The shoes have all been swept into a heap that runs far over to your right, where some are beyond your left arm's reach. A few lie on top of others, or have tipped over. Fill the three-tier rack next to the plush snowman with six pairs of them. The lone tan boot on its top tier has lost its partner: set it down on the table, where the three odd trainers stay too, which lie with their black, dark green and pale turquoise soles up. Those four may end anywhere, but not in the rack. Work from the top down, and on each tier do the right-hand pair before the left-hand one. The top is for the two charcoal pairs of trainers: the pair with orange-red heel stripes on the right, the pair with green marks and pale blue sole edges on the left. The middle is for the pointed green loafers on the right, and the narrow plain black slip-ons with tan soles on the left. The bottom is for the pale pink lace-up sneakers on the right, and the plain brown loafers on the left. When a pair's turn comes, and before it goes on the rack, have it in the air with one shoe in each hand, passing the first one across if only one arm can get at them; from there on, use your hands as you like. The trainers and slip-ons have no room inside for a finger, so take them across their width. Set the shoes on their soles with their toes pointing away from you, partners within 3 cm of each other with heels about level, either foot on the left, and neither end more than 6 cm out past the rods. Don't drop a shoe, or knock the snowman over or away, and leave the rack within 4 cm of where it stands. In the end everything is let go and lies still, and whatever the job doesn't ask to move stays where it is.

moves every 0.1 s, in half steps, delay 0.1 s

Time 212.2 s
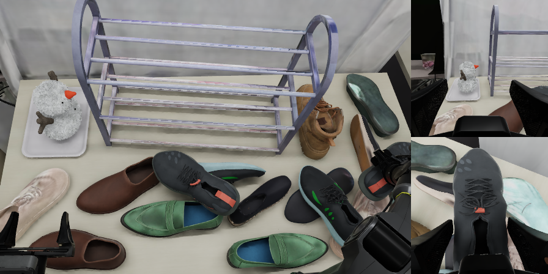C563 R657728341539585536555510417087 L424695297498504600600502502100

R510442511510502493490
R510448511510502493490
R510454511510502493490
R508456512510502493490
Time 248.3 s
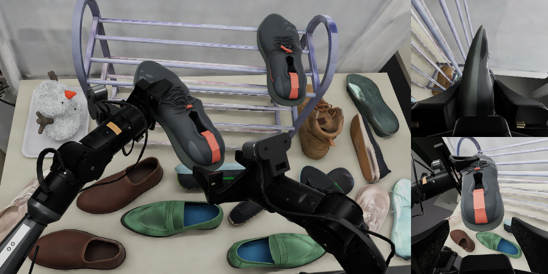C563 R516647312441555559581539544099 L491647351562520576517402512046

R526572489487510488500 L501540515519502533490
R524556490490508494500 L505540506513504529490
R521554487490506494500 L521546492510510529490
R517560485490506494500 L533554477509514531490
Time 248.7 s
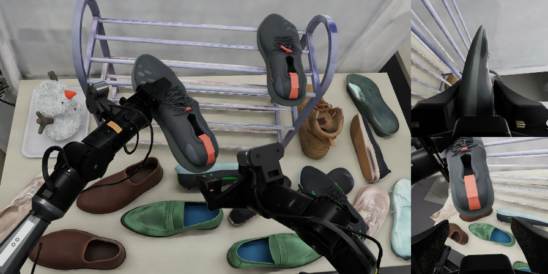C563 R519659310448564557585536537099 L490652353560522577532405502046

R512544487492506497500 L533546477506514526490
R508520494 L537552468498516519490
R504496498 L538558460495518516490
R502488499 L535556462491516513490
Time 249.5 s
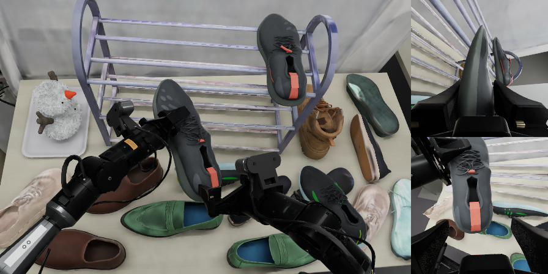C563 R521666309451567555587536533099 L500666344567533567544410501046

R500494500 L512554483472502494490
L509554487470500490490
L508546489477500494490
L505544493476498492490
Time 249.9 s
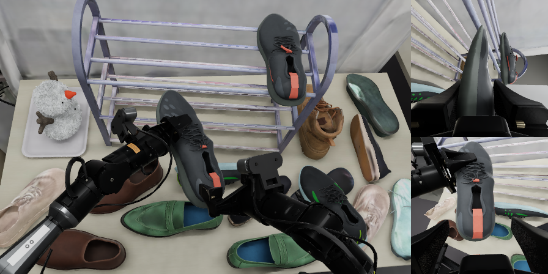C563 R521665309451567556587537533099 L501671343568537563539409511046

L502542495474496489490
L502538495477498489490
L501536497476496488490
L497532504475494486490
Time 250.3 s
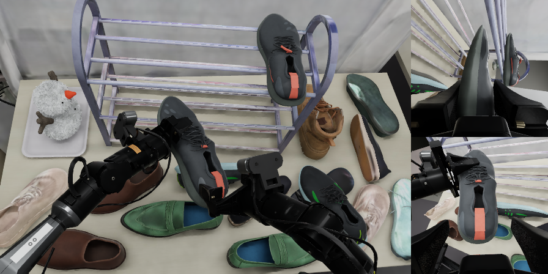C563 R521665309451567556587537533099 L502674343569537562532407521046

L496530504475494486490
L494530505474492484490
L496528504476492483490
L498528501478494487490
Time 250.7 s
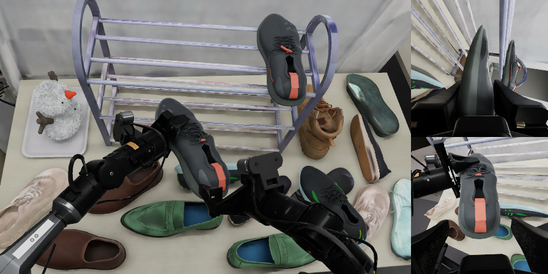C563 R521665309451567556587537533099 L501675345569537563522407531046

L499524498485498492490
L500522496489500496490
L500520496491502500490
L502520495492502502490
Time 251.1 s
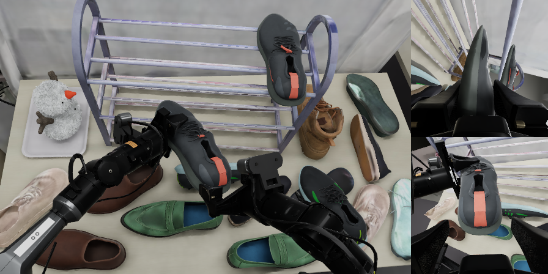C563 R521665309451567556587537533099 L501676345569536562517408535046

L502518495495502503490
L501516493495502503490
L501512493
L502508495
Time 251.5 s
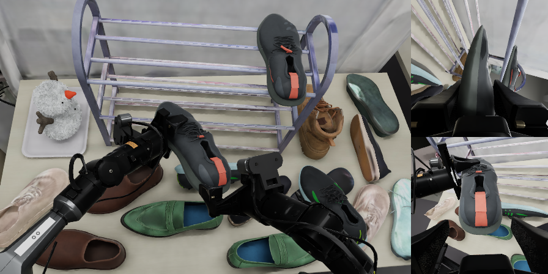C563 R521665309451567556587537533099 L500678345569538562517409537046

L501504497
hold
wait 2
R495508507502498499500
R488518515
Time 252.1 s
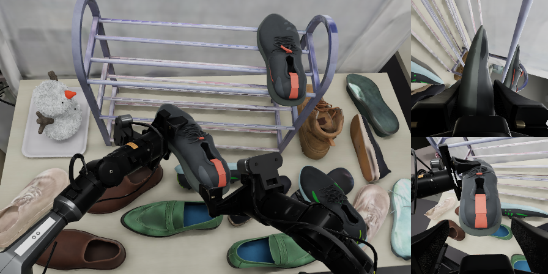C563 R521665309450566556587537533099 L500678345569539561518409538046

R482528522
R478542527500498496500
R474550529497498495500
R474550529497498495500
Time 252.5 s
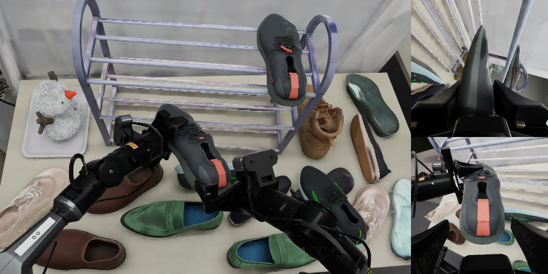C563 R518667312449564557586536535099 L500678345569539561518409538046

R481540521
R484536517
R486534516
R486534516
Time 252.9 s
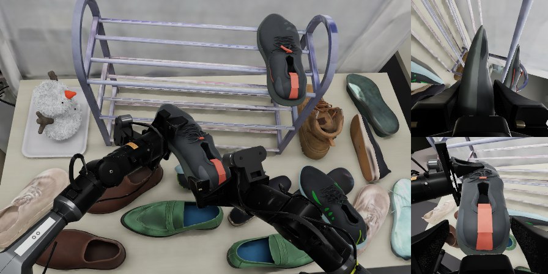C563 R515671315449564557586536536099 L500678345569539561518409538046

R489534514
R490532512
R490532512
R490532512
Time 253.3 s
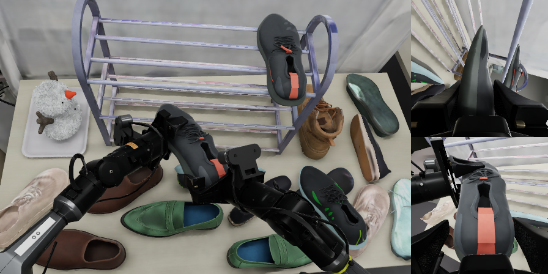C563 R513673317449564557586536536099 L500678345569539561518409538046

R490530512
R495526507
R497524504
R497522504
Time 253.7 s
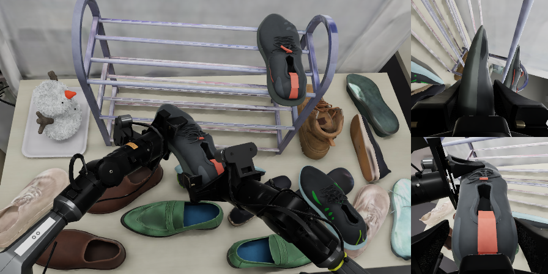C563 R512674318449564557586536536099 L500679345569539561518409538046

R497522504
R499520503496500497460
R498520501496500497460
R497516499496500497460
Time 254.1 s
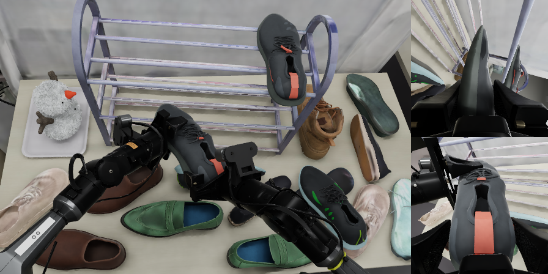C563 R512675319450564558586535536093 L500679345569539561518409538046

R497514499496500497460
R499514498496500497460
R499512498
R499510498 L502496499
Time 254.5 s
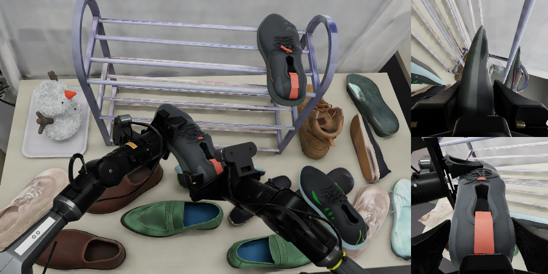C563 R512675319450564558586536535093 L500679345568540561519409538046

R502510499 L502494499
R502508499 L502494499
R502508499 L502494499
R501508497 L502494499
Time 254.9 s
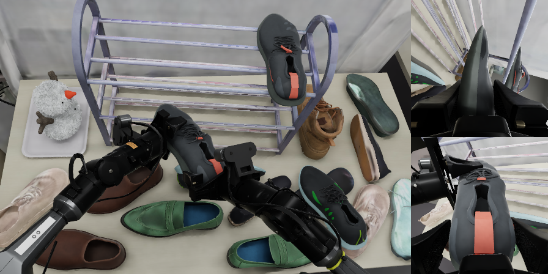C563 R512675319450564558586536535093 L500679345568540561519409538046

R502506499 L502494499
R502506499 L502494499
R502506499 L502494499
R501504497 L502496499
R502504499 L502494499
L502494499
L502496499
L502496499
L502496499
R502502499499500498514 L502494499
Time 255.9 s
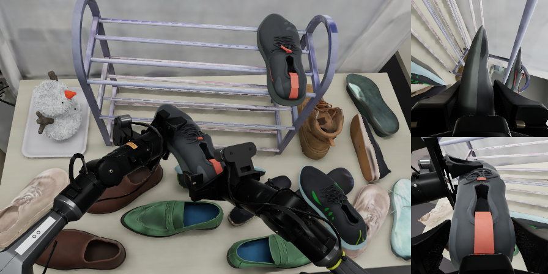C563 R512676319450565558586536535093 L500680345568540561519410538046

R502502499499500498508 L502494499
R499506498499500498507 L500496500
R496496500 L495502503
R495490503504502507500 L496502502
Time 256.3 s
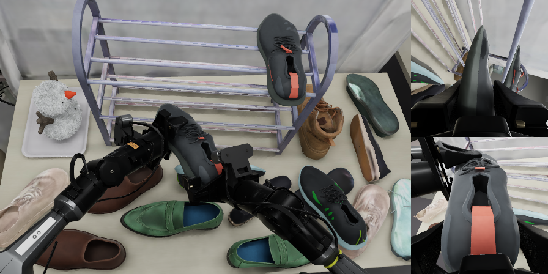C563 R512680318452569555587533535099 L501679345569539561519409537046

R494486505504502507500 L496502502
R495482507506502508500 L496502502
R495482507506502508500
R495482507505502506460
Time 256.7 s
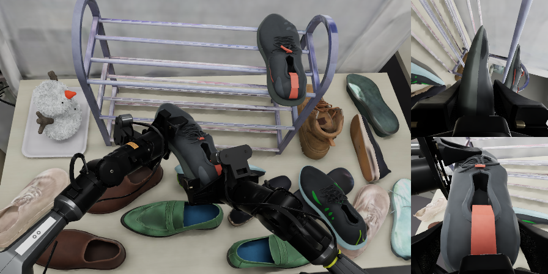C563 R512680318452569554587533535099 L500679345569539561519409537046

R496482506505502506460
R498484505504502507460
R498484505504502507460
R498486505504502504460
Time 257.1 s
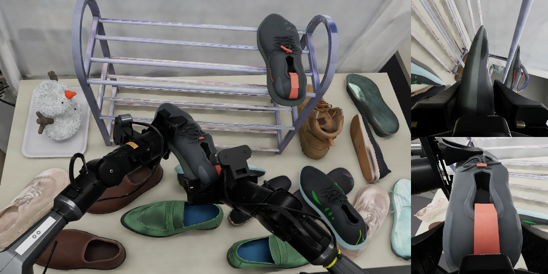C563 R512680318451568554587534536094 L500679345569539561519409537046

R498486505503502505490
R498486505503502505490
R497488504
R497488504
R497488504
R499488503
R499490503
R499490503
R499492503
R499492503
R499492503
R499492503
R499492503
R498494501
R498494501
R499494503
R498494501
R498494501
R498494501
R498494501
R498496501
R498496501
R500496500
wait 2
L502502499500500500524
L502502499500500500524
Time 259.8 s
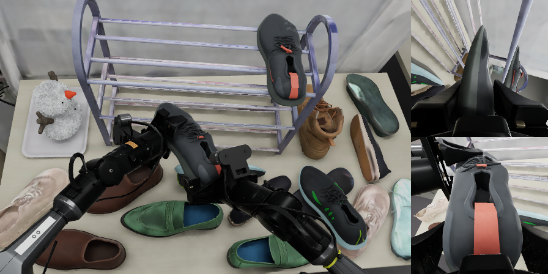C563 R512679318451567555587535535094 L500678346569539562517409538049

L502502499500502500519
R504510494505490488490 L499510503505504509500
R504516491505488484490 L497514504505504511500
R504516491503488485490 L497514504505502509500
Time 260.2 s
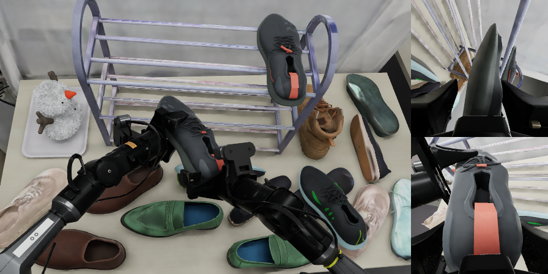C563 R511677319449565557586540531094 L500676345570537562513409539068

R504516491503490487490 L499512503504502507500
R504514494502494490490 L486504489
R502510495499496494490 L469494475
R503506496 L458484456
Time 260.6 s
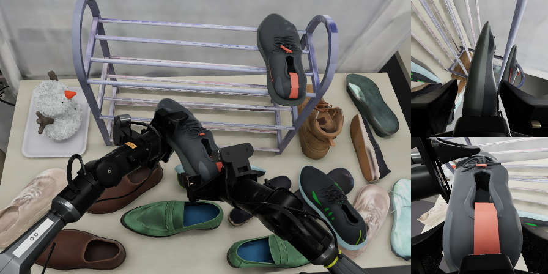C563 R512678319451566556587536534094 L499676344569537561516409537068

R502504499 L448476446
R517490494500504500490 L445488445495500503500
R531478486500506500490 L444504448491498505500
R537456484504506503490 L450538454487498509500
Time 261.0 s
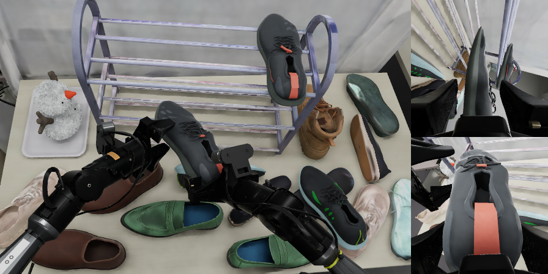C563 R514678317452567556587534534094 L491672335569538561518409537068

R535438485507506505490 L452564459483498511500
R521444492506504508490 L468556472487498509500
R504438503510502511490 L483534484491500505500
R492434511513502512490 L492512493
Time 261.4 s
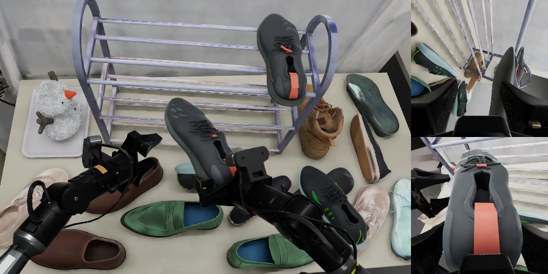C563 R517670315451564559587535534094 L485679330567546559522412543068

R475438526516500510490 L494504496
R467450537514500506490 L496504496
R463464541511500504490 L497504495
R464476539510500502490 L498504496
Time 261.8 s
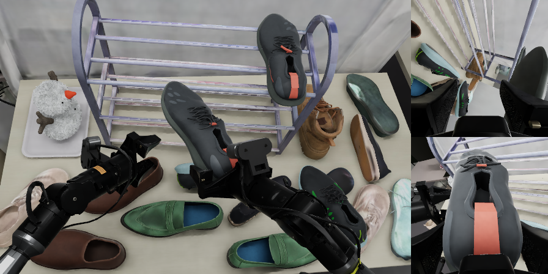C563 R514663320449559563586536536094 L485680330566546559523413543068

R468482534510500502490
R472484528508500503490
R476484523506500504490
R480484522506500504490
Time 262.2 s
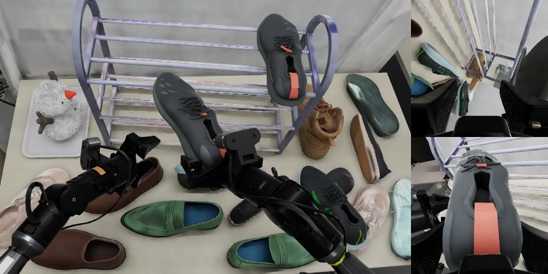C563 R510662324450558564586534537094 L484680330566546559522413544068

R480484522506500504490
R480484522506500504490
R481484521506500504490
R484486517506500504490
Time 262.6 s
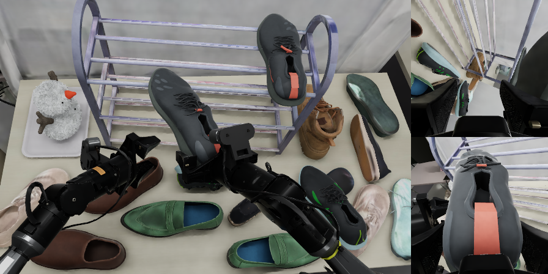C563 R508662326450558564587533538094 L484680330566546559522413544068

R488486513506500504490
R492486511506500504490
R493484508506500504490
R493486508504500504490
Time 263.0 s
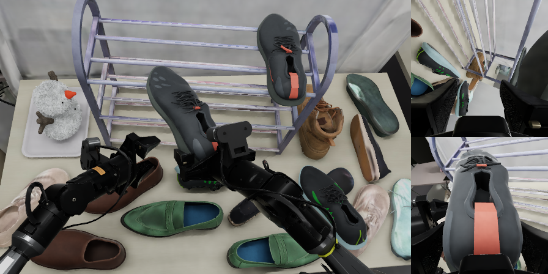C563 R507662327450558565587533538094 L484680330566546559522413544068

R493486508
R494488505
R496492504
R498496501
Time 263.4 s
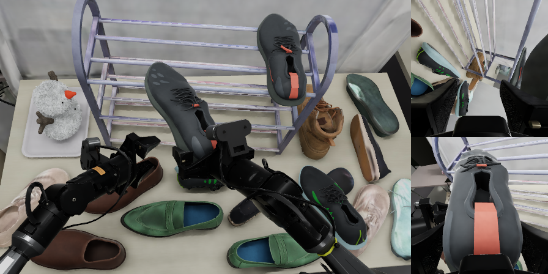C563 R506660327449556566586534539094 L484680330566546559522413544068

hold
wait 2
R505500522502506495490
R509500545504512489490
R517502565503518485490
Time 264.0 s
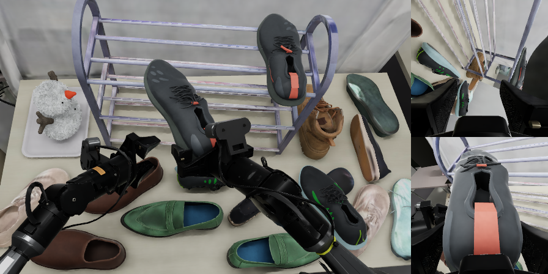C563 R506659330450555567587532538094 L484680330566546559522413544068

R528508578502522481490
R529510566501520484490
R533510566501522484490
R536510571502524481490
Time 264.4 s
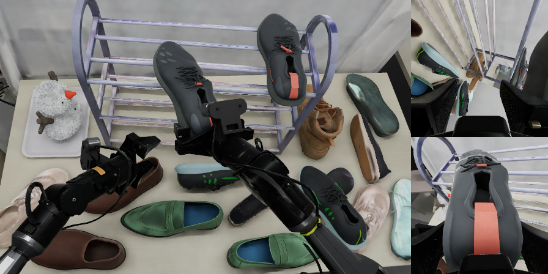C563 R508660342462557573593524530094 L484680330566546559522413544068

R539508572503524483490
R546510573502524481490
R550512573502526481490
R550512567500526482490
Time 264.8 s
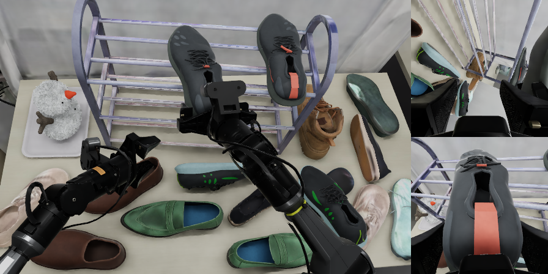C563 R513661355476557579597514519094 L484680330566546559522413544068

R552514568500526482490
R558514569500528482490
R555512560499526485490
R559514555499526485490
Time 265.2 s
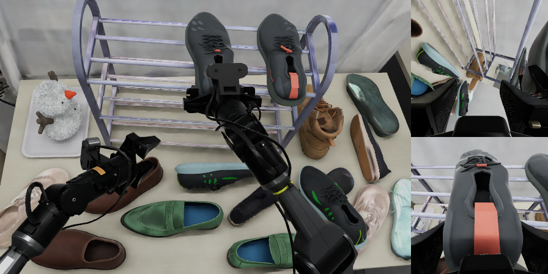C563 R520663368492557582600505507094 L484680330566546559522413544068

R561516554499526485490
R554518544500524487490
R548518532499520489490
R534520514496514493490
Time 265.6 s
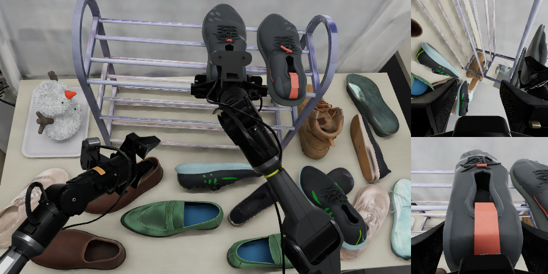C563 R527666376504556582600498497094 L484680330566546559522413544068

R524518503498510496490
R520520499496508497490
R517524498496506497490
R516524496
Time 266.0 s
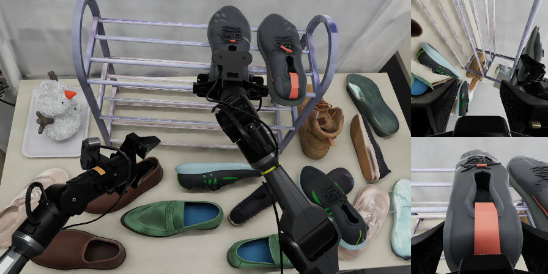C563 R528669377507557582600496494094 L484680330566546559522413544068

R516522496
R518512495
R517506494
R517506494499504498514
